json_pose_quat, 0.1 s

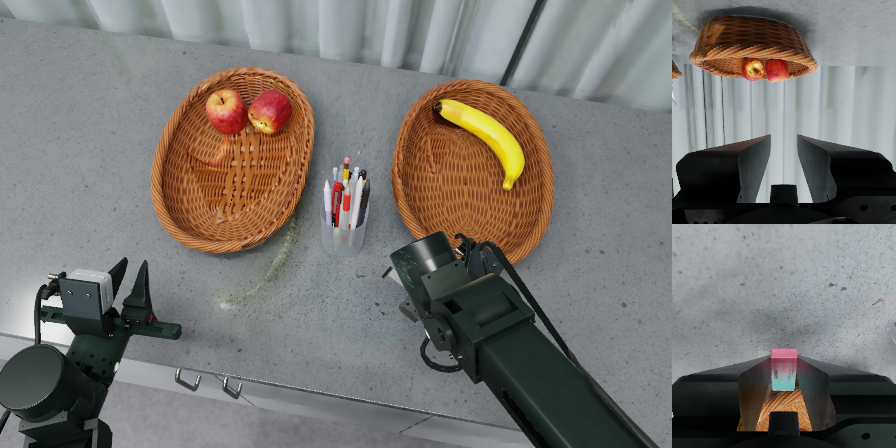R 299 -105 97, 32 -7 -94, 52 85 11, 20. L 284 293 159, 98 0 -19, 0 100 -1, 25. Camera 93 10 775, 42 5 -90, 14 -99 1
{"right": {"position": [0.299, -0.105, 0.097], "rotation": [0.168, 0.275, 0.947, 0.011], "gripper": 0.020}, "left": {"position": [0.284, 0.293, 0.159], "rotation": [0.636, -0.001, 0.772, -0.004], "gripper": 0.025}}

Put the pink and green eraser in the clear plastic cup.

{"right": {"position": [0.297, -0.106, 0.097], "rotation": [0.164, 0.275, 0.947, 0.011], "gripper": 0.000}, "left": {"rotation": [0.635, -0.002, 0.773, -0.005]}}
